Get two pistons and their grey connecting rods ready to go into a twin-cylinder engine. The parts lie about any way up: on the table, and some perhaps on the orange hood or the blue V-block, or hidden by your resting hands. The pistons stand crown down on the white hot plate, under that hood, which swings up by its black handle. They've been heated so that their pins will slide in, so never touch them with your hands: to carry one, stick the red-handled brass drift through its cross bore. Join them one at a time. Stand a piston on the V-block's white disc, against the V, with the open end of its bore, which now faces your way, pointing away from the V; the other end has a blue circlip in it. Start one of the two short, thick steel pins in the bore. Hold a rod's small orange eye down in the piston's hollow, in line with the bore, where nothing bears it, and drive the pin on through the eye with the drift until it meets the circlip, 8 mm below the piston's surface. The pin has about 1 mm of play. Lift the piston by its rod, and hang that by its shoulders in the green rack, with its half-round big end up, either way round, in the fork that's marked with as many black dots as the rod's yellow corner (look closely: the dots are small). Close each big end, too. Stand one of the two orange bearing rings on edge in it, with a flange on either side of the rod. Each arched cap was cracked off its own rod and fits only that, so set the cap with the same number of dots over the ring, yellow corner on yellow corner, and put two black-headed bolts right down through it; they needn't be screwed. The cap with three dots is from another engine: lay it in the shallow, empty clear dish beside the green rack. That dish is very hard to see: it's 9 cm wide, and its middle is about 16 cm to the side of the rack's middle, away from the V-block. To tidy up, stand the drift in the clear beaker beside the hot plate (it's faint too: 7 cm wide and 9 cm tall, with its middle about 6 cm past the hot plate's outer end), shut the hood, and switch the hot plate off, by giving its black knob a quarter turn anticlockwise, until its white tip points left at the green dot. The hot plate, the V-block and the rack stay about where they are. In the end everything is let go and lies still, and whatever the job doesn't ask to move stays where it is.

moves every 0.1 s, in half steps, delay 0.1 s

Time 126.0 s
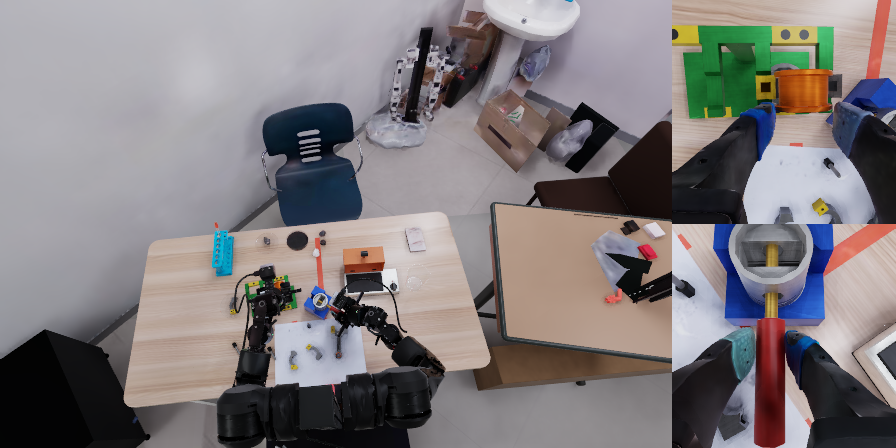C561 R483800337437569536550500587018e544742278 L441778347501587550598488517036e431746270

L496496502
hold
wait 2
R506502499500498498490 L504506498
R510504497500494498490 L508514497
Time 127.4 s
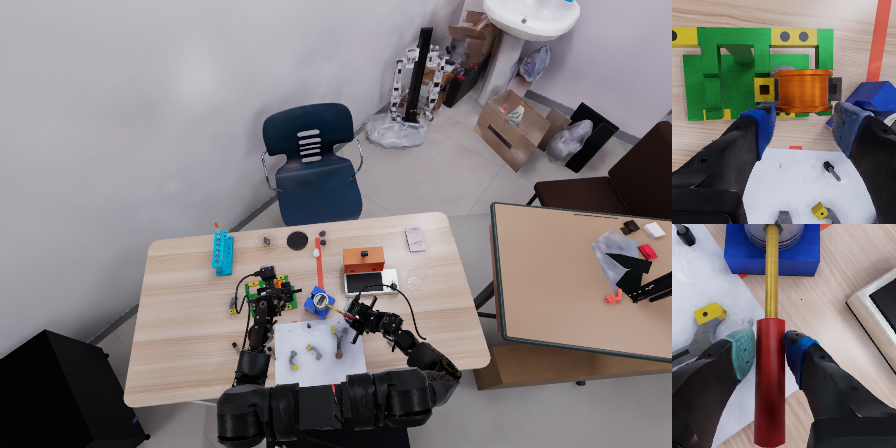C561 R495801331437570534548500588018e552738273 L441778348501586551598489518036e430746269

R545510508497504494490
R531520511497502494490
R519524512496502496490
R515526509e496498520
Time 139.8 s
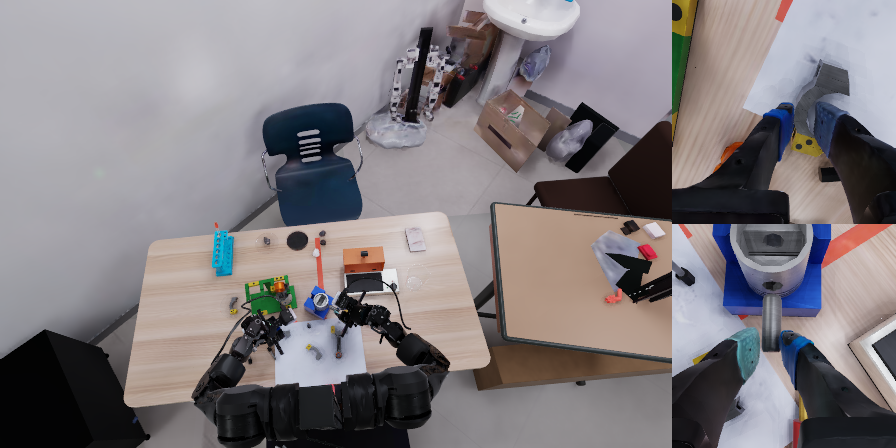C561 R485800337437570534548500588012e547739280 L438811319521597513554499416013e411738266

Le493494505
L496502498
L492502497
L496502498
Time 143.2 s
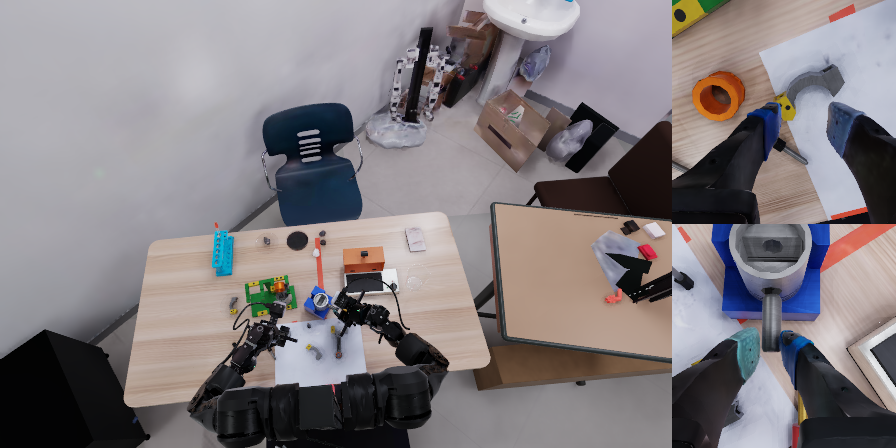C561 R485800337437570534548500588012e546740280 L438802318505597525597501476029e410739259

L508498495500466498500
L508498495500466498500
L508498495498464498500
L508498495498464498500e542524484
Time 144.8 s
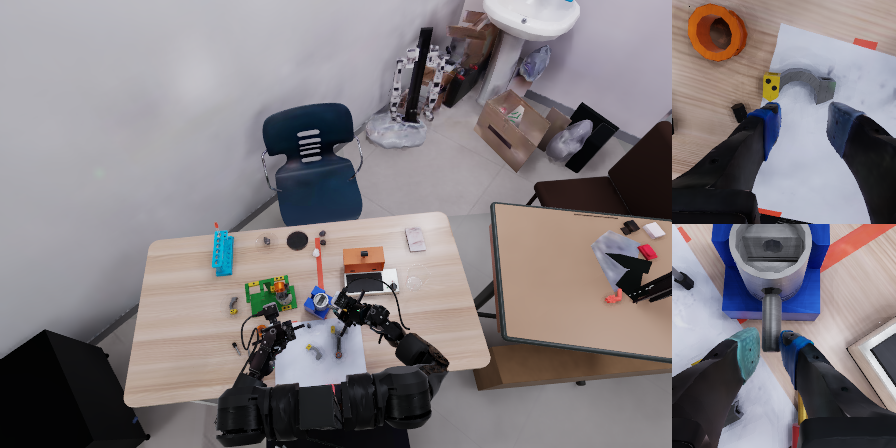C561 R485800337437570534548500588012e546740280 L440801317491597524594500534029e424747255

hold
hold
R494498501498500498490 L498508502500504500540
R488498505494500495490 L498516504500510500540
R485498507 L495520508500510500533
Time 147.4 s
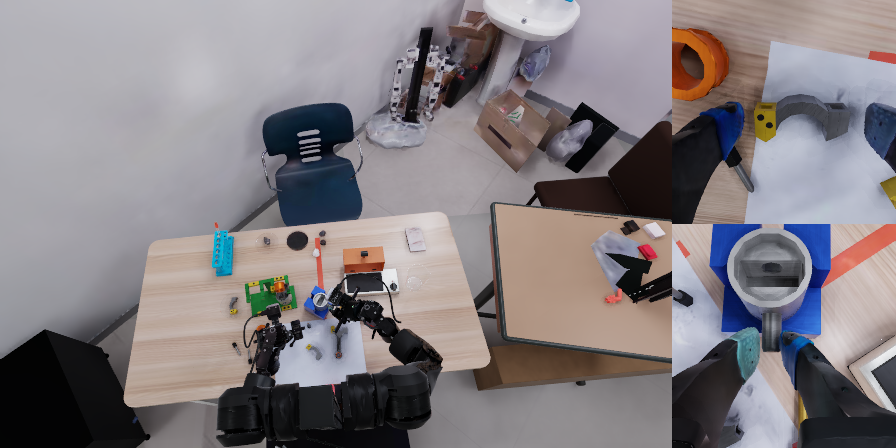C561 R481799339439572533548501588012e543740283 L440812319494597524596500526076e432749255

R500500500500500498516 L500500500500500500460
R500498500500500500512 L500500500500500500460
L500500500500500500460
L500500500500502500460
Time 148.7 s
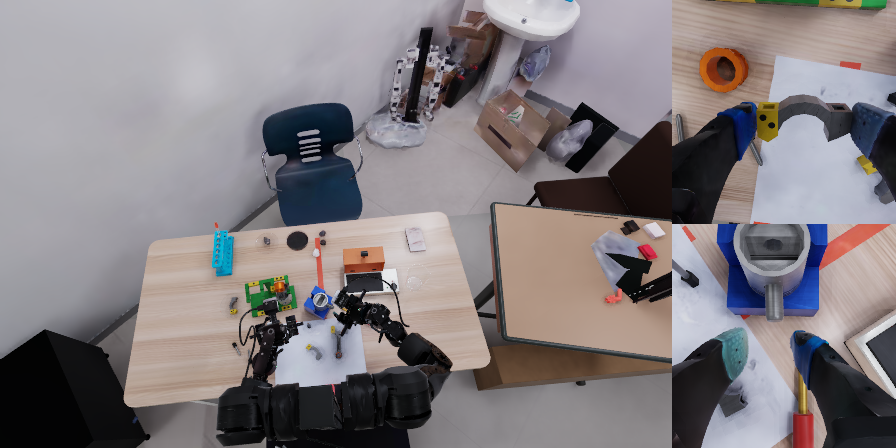C561 R487797336439572533549501587027e548739279 L439796322491594534597500526058e431749252

R506500472496520498500 L503430514526502504490
R501504466494520497500 L503432514524502504490
R499504464492524497500 L499432516527500508490e516500481
R497502464492530497500 L498430520531502509490e520502480
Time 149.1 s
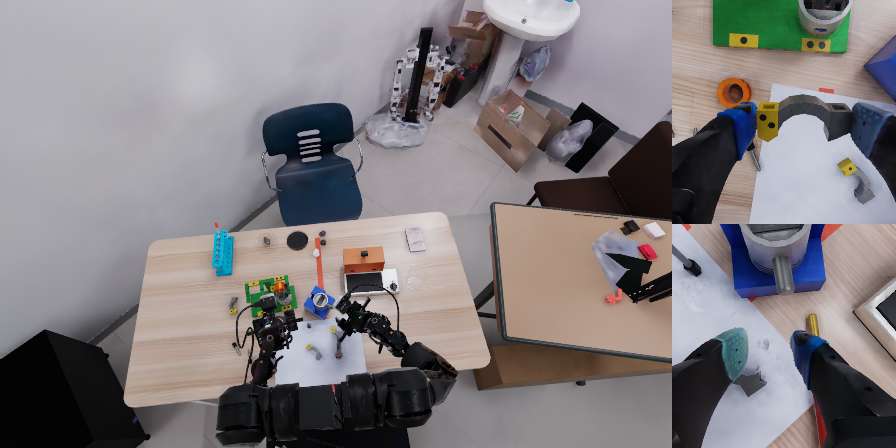C561 R489797331447575539561501579027e550739273 L439782326488585551597499525058e432749249

R495502469494520497500 L505452512522502504490
R491502465494522497500 L499458516526500506490
R498506460492532495500 L502456520534500507490
R493508447490534497500 L506470521536502507490
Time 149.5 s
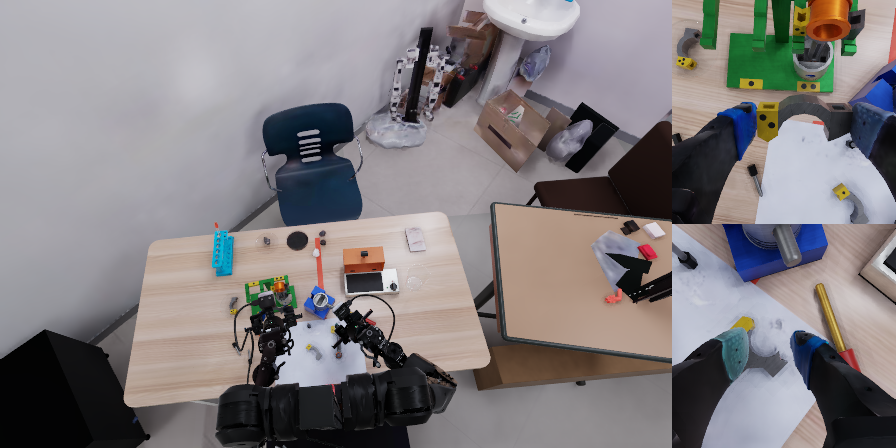C561 R489798325459579546576501565027e549741267 L439771331484572567597499525058e434748245

R494508449490534495500 L506486521536504507490
R494508451490534495500 L506500519534504507490
R494508451490534497500 L506510519532504507490e518496477
R496506455490530497500e461512446 L506512519532502507490e517498485
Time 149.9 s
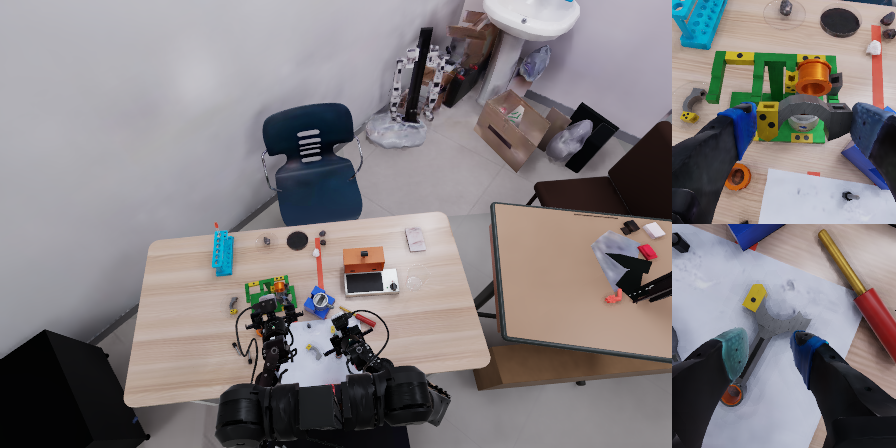C561 R490800316476583550590501543027e545743260 L439766337481548586597498522058e435748241

R496506459490526497500e457510444 L500510518532500507490
R499506470492520499500 L498506522531500509490
R502506480496514498500 L500504524534502507490
R503502492498508498500e474500472 L502504526536502507490
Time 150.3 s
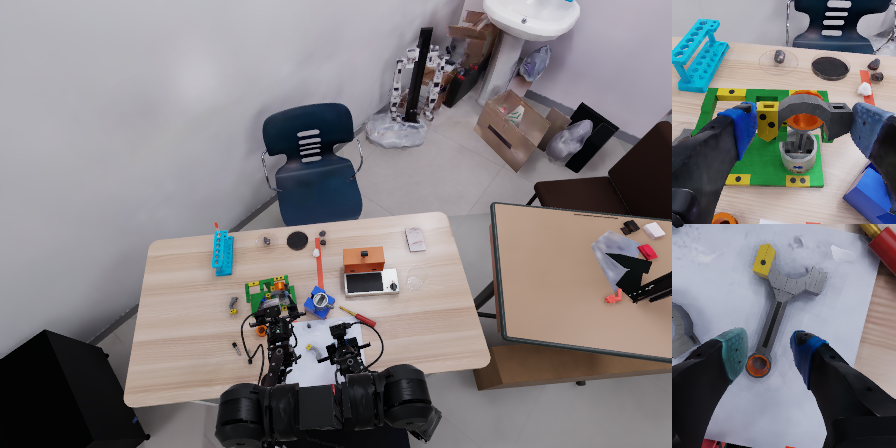C561 R489801309485586549596500528027e538745252 L440766342480524595598498521058e438748240

R499502494e473500469 L498504526535500509490
R501504494 L502506526534502507490
R502502496 L502504526534502507490e496508550
L500506526534500507490e495506558
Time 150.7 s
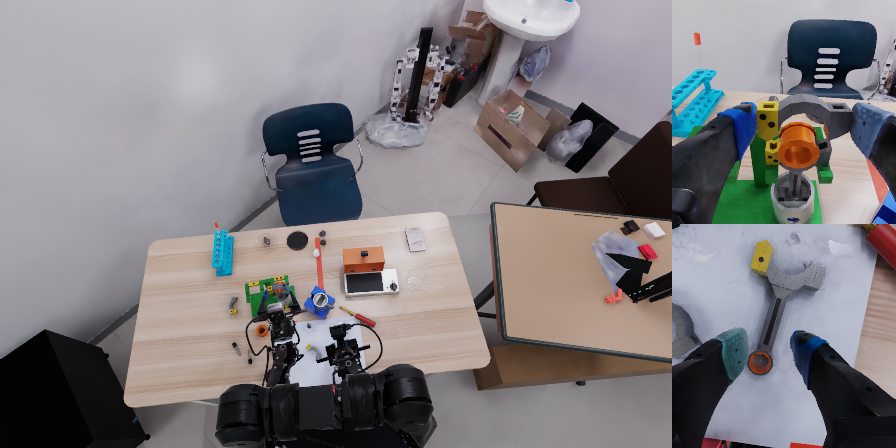C561 R489801308487586549597500526027e534745248 L440765347481495598598498519058e440749246

Re480498478 L504506526531502511490
Re478498476 L500518518518502506490
R500502496 L501522510
L498520502
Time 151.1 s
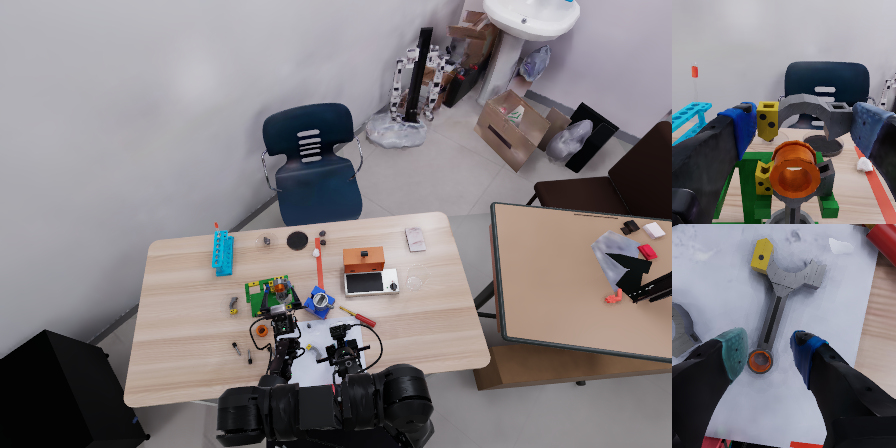C561 R489801308487586549597500526027e533745245 L441767351483477596598500517058e441750256

L498514502502498500490
L498514502e492498521
Re487498487 L498516504e490498521
Re485498487 L504512502
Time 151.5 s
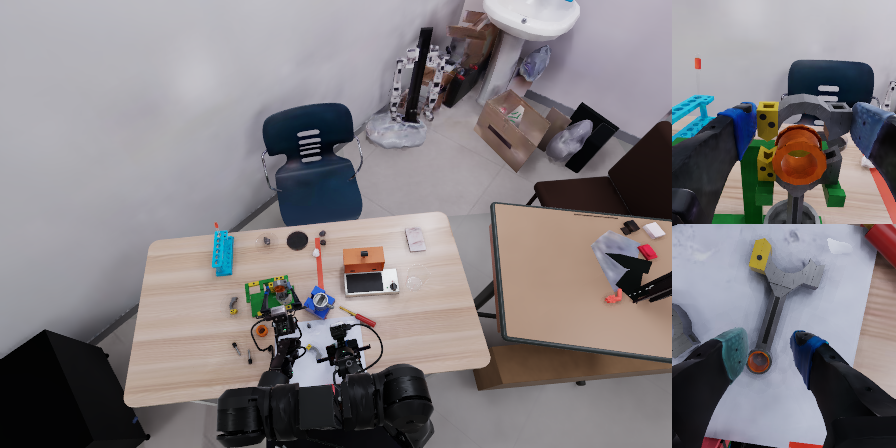C561 R489801308487586549597500526027e532745245 L440770352481476595598498519058e441750259

L498506500
hold
hold
hold
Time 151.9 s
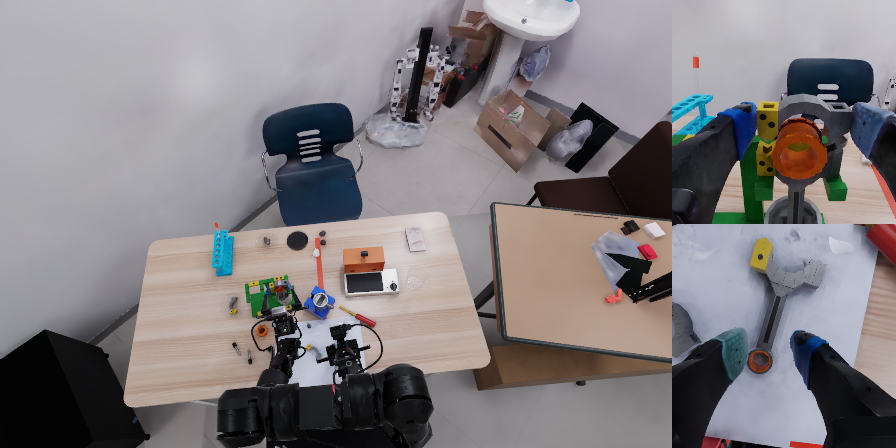C561 R489801308487586549597500526027e531745244 L440771352482476595598500519058e440750261

hold
hold
hold
hold
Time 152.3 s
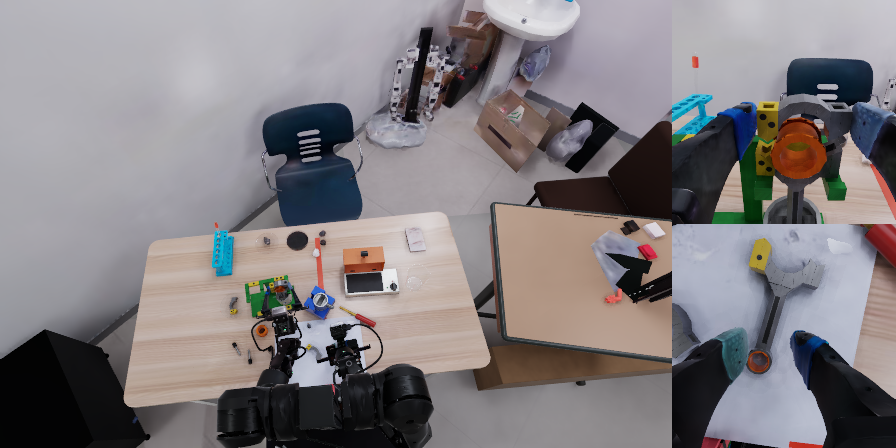C561 R489801308487586549597500526027e530745244 L440771352482476595598500519058e440749261

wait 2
R495516508500498502509 L496504500502502500490
R493528513502498502509 L492504501504502502490
R497524514502500500505 L492504501
R497520514 L496500502
R497518514
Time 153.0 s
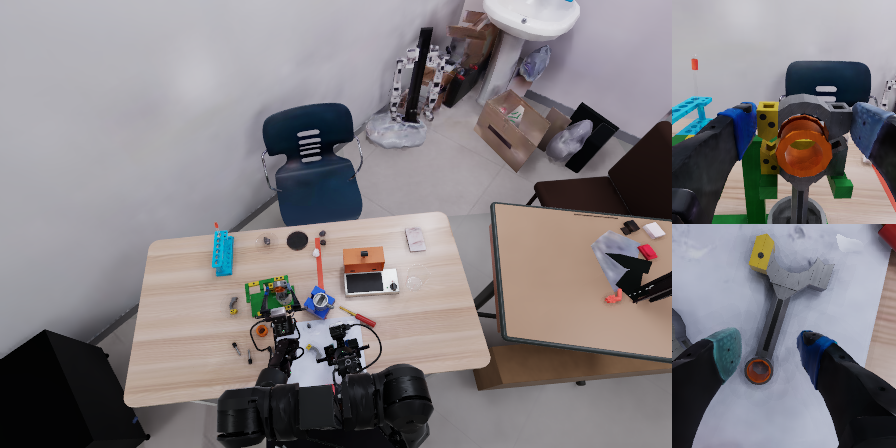C561 R488806309486586548596501526036e529746245 L440772352483474595598500517058e440749262

R499518512
R497516510
R497508508 Le488498505
R497508510 Le488498505
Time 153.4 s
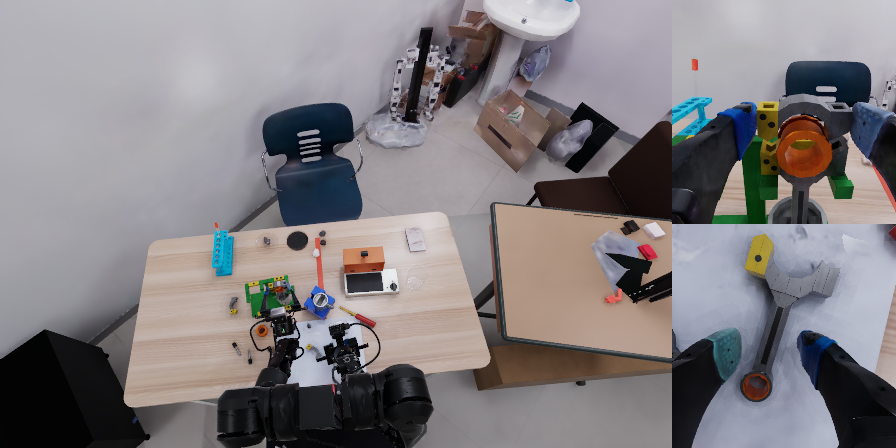C561 R488809311486586548596501526036e528746247 L439772352483474595598500518058e440749262

R499510510
R499512510e504504518
R499508508e507504517
R499502508
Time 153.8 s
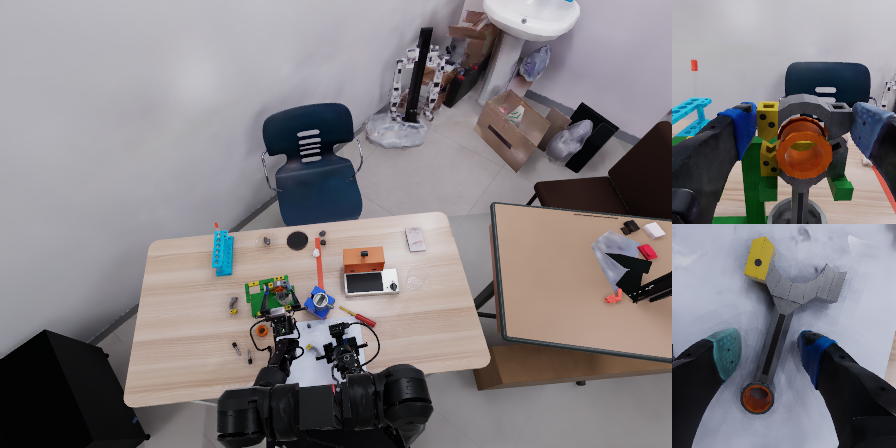C561 R487811312485586548597502526036e527747248 L440771352483474595599500517058e438749263

hold
hold
hold
hold
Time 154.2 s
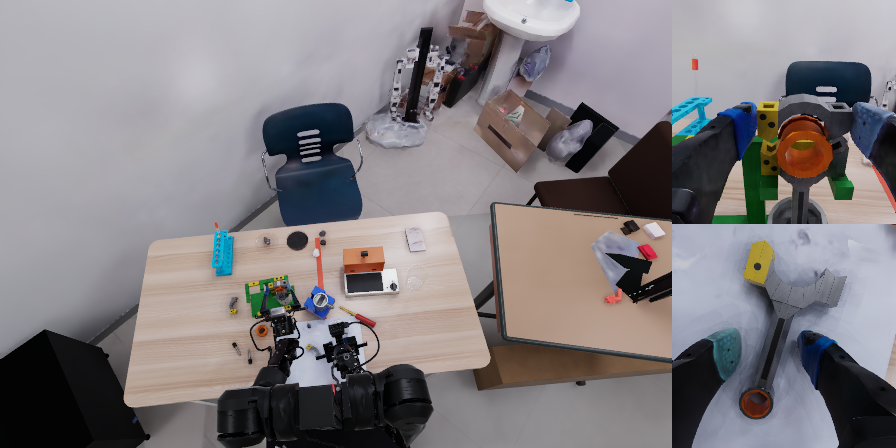C561 R487811312486586548597502526036e528747249 L439772352483474595598500518058e438749263

hold
hold
hold
R500502500500500500464
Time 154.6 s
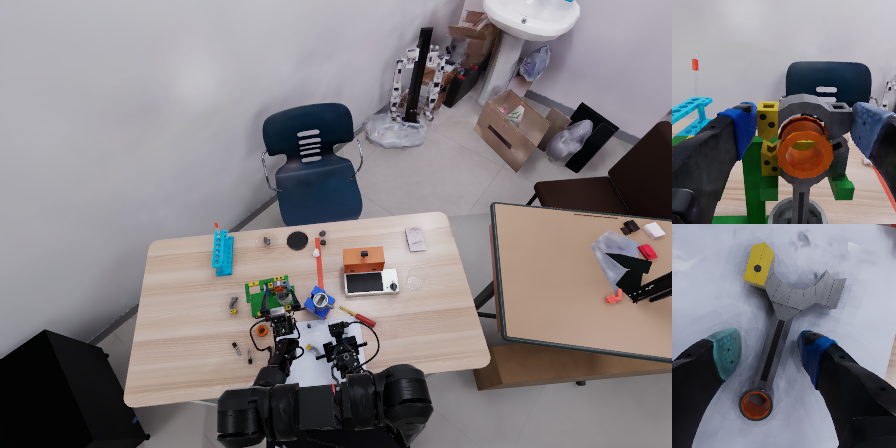C561 R487811312486586549596501526036e528747249 L439772352483474595598500518058e438749263

R500502500500500500464
R500500500500500500479
R500498500500500500488
R500498500500500500488
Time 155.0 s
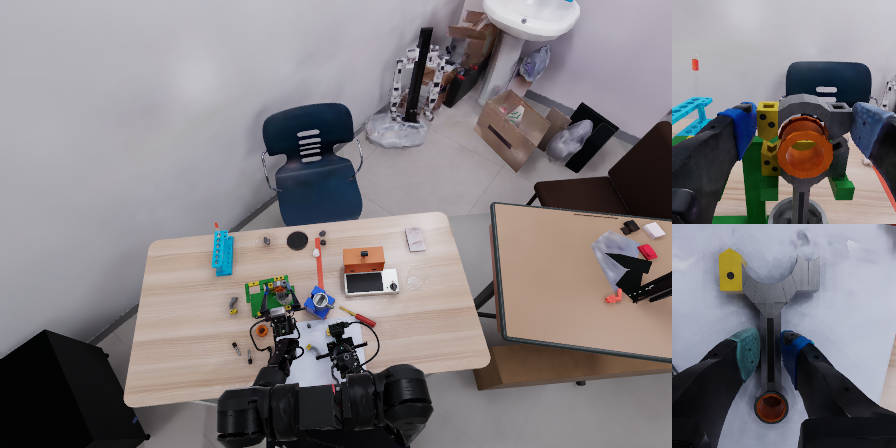C561 R487812312486586549597501526013e528747249 L439772352483474595598500518058e438749263

R500500500500500500488
R502484498 L500502500
R502472498 L500504500
R500466502 L500506500
R498472498 L502506502
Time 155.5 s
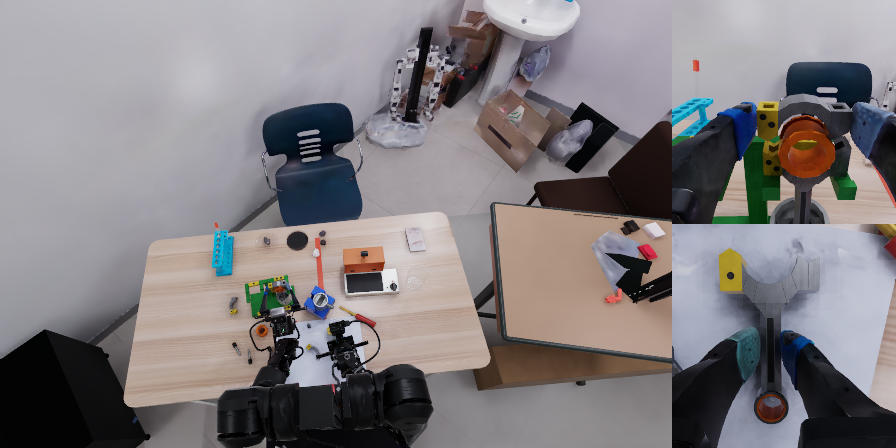C561 R488808313486586549597501526013e529747249 L439772352483474595598501517058e438749263

R500478498 L502506500
R502482498 L500506500
R500482498 L502508500
R500486500 L502508500498500496490
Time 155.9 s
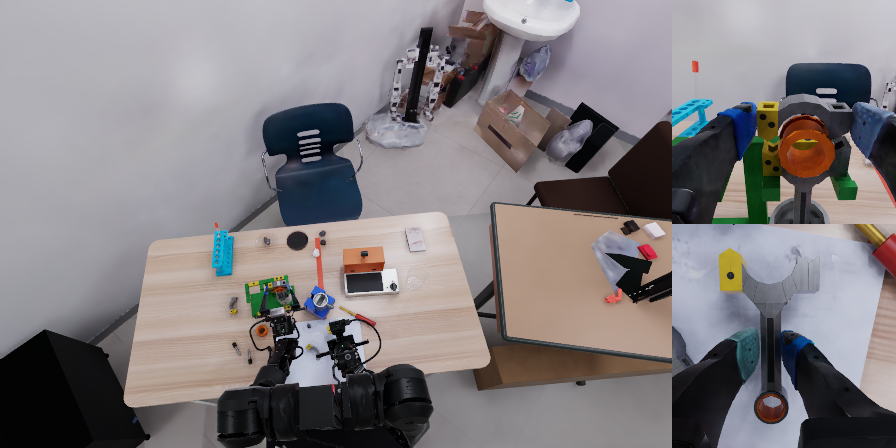C561 R488804313486586549597501526013e530747248 L439772352484473595599501517058e438749264

R500492500 L502512500
L502516500
L502512500e497498512
L500504500e493498505
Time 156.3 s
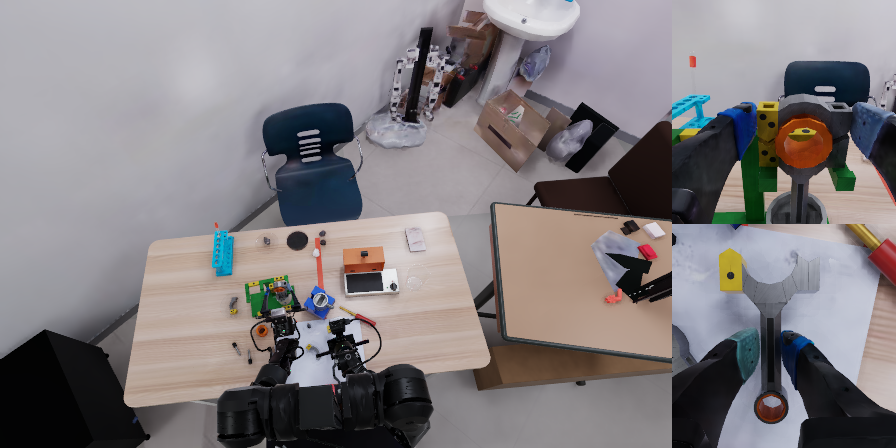C561 R488803313486586549596501526013e531746248 L439774352483474595598499517058e439749265

hold
hold
hold
hold
L502502498500502500514
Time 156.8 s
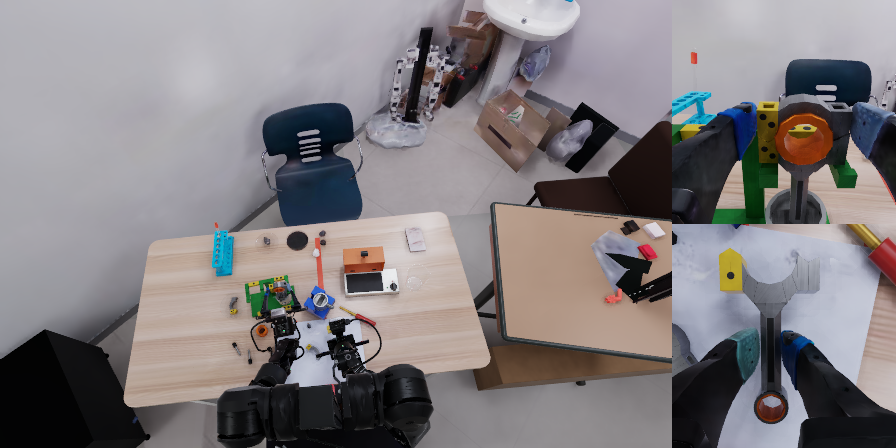C561 R488803313486586549596501526013e531746248 L439774352483474595598499517058e439749266

L502502500500500500513
L500502500500500500510
hold
hold
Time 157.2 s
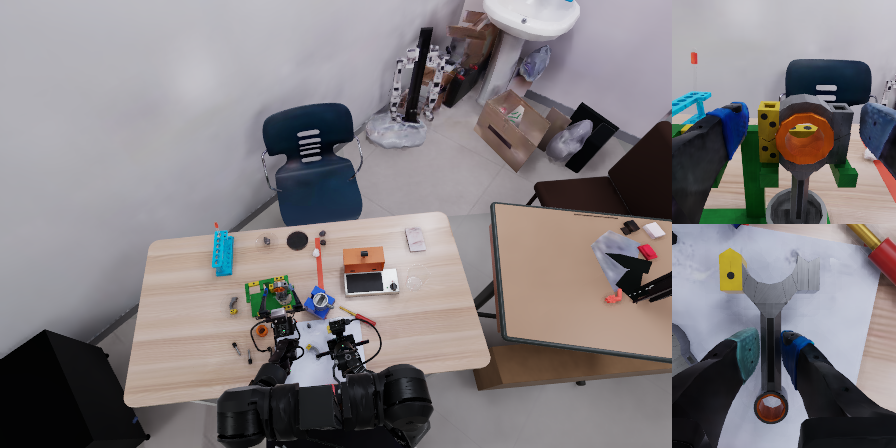C561 R488803313486586549596501526013e531746248 L439774352483474595598499517069e439749266

hold
R508472503507494495490 L504506476
R517442508515486489490 L510514451
R513436509519484494490 L511520443
R513436507519484494490 L512514459491502493500
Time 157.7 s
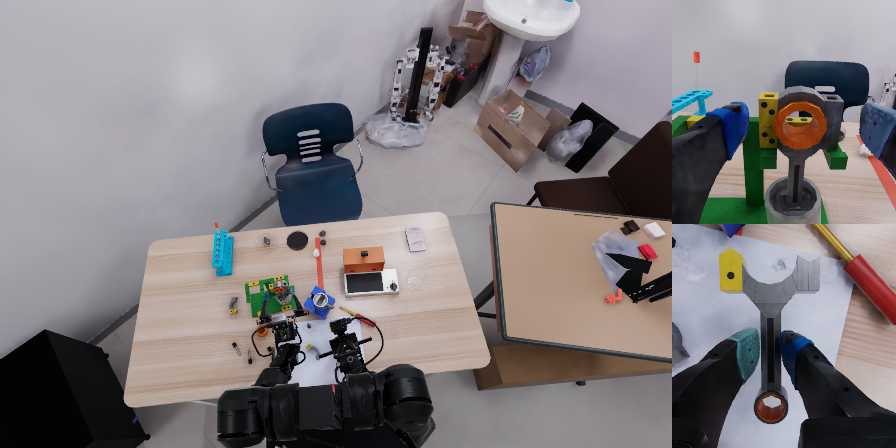C561 R491796314488583554595494531013e534745247 L441775347483474595598498517069e438749262

R518434506519482492490e526486482 L514502475485506485500
R513438507519484494490e522486484 L516496481487506483500
R517438510519486492490 L520494482486508479500
R523432512523482488490 L524494482480510474500
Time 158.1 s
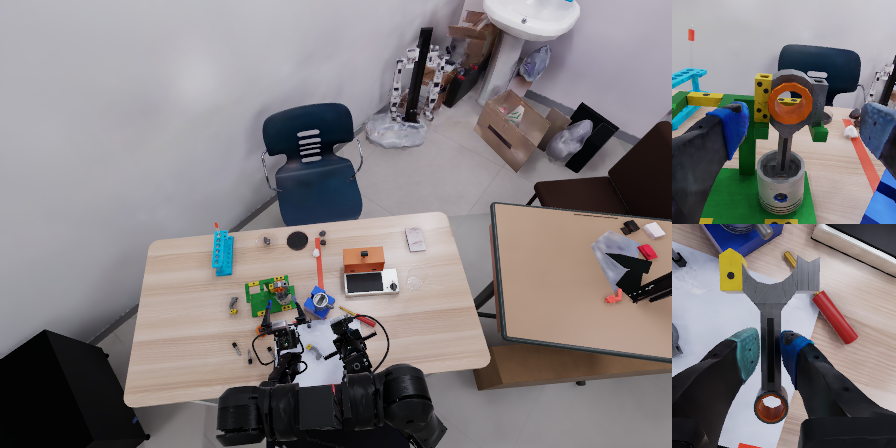C561 R494783315485576563590484540013e540743245 L443776342484483597598490514069e436749253

R511454507517486493490 L515492485487506483500
R505466507517486493490 L517492485486506481500
R507462511525480490490 L522494484478508474500
R505470508527476486490 L526488480479510470500
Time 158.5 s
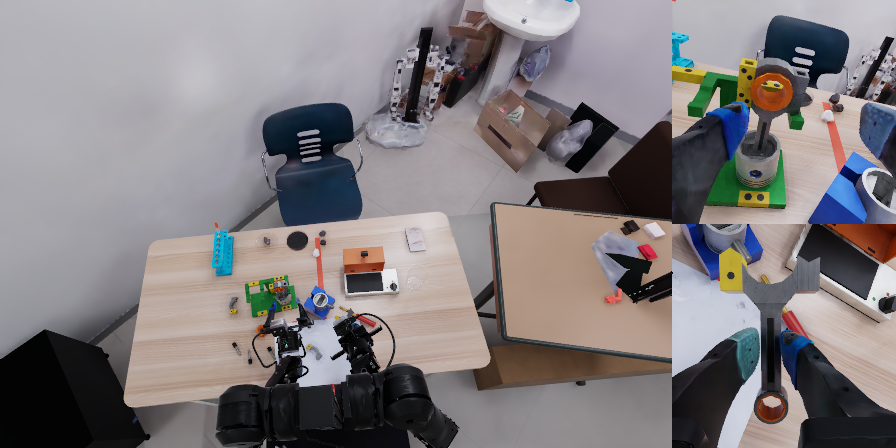C561 R498774317484568572584471546013e547739245 L447775340487498599597476512069e433748246

R502488504525476486490 L528488480479510470500
R498496504525478486490 L526488482479510470500
R500502504525480484490 L526488482479510470500
R498506504523478486490 L524488482480510472500
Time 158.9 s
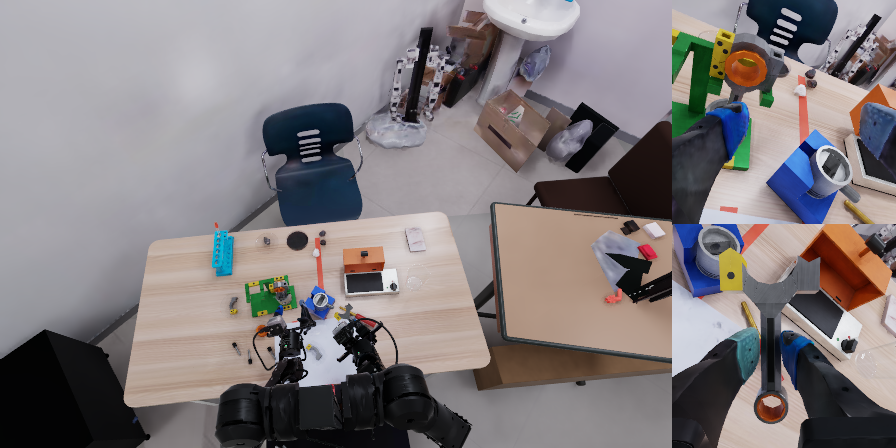C561 R498770319477554581572453551013e553736246 L452773337496515599590458510069e430746240

R497506506525478484490 L524488482478510472500
R493504509525478484490 L524490482479510470500
R487504509525478486490 L524486482479508470500
R481500512527478486490e493508507 L524488482478508472500
